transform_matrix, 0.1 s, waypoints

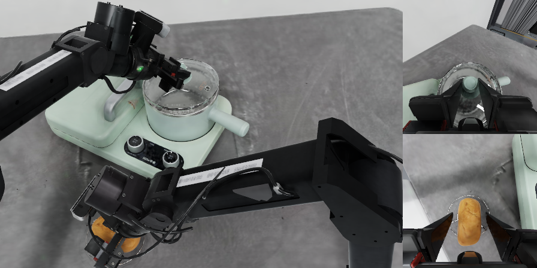R 189 110 60, 28 43 -86, 85 -53 0, 71. L 455 -35 188, 40 -70 -59, -81 -57 12, 30. Camera -152 -9 763, 61 -7 -79, -11 -99 0
right matrix: 0.456 0.846 0.276 0.189 0.728 -0.532 0.433 0.110 0.513 0.003 -0.858 0.060; gripper: 0.071
left matrix: 0.425 -0.813 0.399 0.455 -0.435 -0.569 -0.698 -0.035 0.794 0.123 -0.595 0.188; gripper: 0.030

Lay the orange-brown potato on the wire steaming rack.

right matrix: 0.461 0.842 0.281 0.189 0.723 -0.539 0.431 0.110 0.515 0.004 -0.857 0.064; gripper: 0.072
left matrix: 0.427 -0.813 0.396 0.458 -0.437 -0.569 -0.697 -0.036 0.792 0.124 -0.598 0.184; gripper: 0.000
